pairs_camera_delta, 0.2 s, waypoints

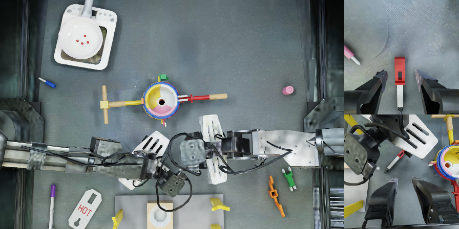R 34 92 725, -64 15 75, -12 -99 10, 26. L -76 105 801, -2 4 100, 61 -79 4, 40. Camera 849, 0 -7 -100

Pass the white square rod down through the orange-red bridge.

R: position x=+0 y=+0 z=+0 rotation rx=+0.1 ry=+0.0 rz=-0.1 grip=-1 | L: position x=-6 y=-2 z=+20 rotation rx=+0.3 ry=-1.2 rz=-0.1 grip=+1
